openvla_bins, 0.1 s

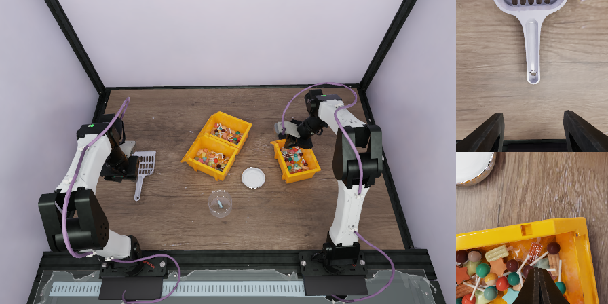R 217 -22 1056, -44 49 75, -8 -86 51, 0. L -320 86 924, 1 53 85, 100 -1 0, 45. Camera 965, -1 -52 -86

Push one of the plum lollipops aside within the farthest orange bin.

127 132 132 128 128 128 0 128 128 128 128 128 128 131
